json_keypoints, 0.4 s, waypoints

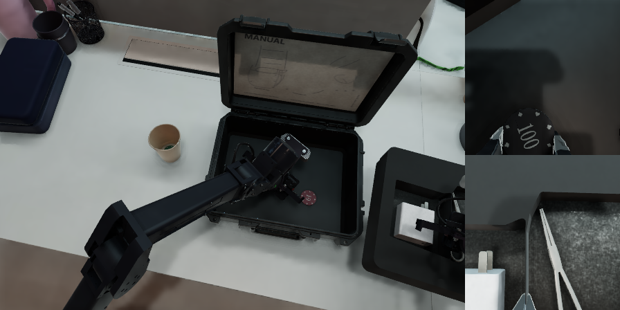R 344 -357 205, 48 -5 -88, -11 -99 0, 1. L 463 -67 17, 44 -32 -84, -57 -82 1, 37. Camera 146 -7 778, 42 8 -91, 19 -98 0
{"right": {"points": [286.8, -350.8, 310.5, 345.3, -346.2, 205.3, 343.1, -367.5, 205.3]}, "left": {"points": [409.9, -28.5, 117.6, 447.0, -89.8, 17.3, 479.6, -43.2, 17.0]}}

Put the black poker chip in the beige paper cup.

{"right": {"points": [286.7, -350.8, 310.5, 345.1, -347.0, 205.2, 343.1, -366.9, 205.3]}, "left": {"points": [402.0, -13.2, 179.4, 438.5, -72.7, 78.0, 469.9, -27.9, 77.8]}}
